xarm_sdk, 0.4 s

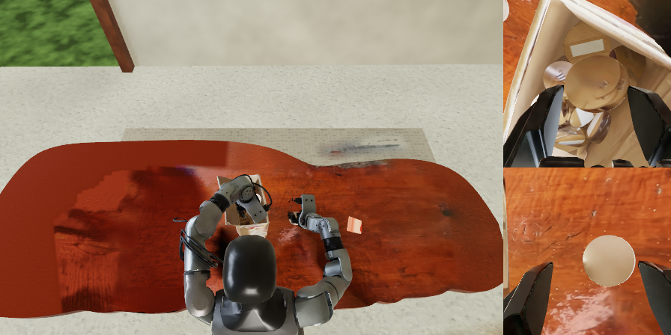R 372 -157 63, 57 23 -79, 3 -96 -26, 62. L 338 23 157, -4 -11 -99, -57 82 -7, 49. Camera -127 -7 1117, 57 2 -82, 2 -100 -2
right.set_servo_cartesian([371.8, -157.3, 63.0, -161.6, -33.5, -8.6])
right.set_gripper_position(646)
left.set_servo_cartesian([337.7, 22.9, 157.2, -176.0, -5.5, -145.7])
left.set_gripper_position(508)

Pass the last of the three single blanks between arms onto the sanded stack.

right.set_servo_cartesian([366.1, -152.2, 77.2, -147.1, -32.7, -15.7])
right.set_gripper_position(653)
left.set_servo_cartesian([340.3, 18.5, 180.3, -173.4, -3.6, -144.1])
left.set_gripper_position(457)
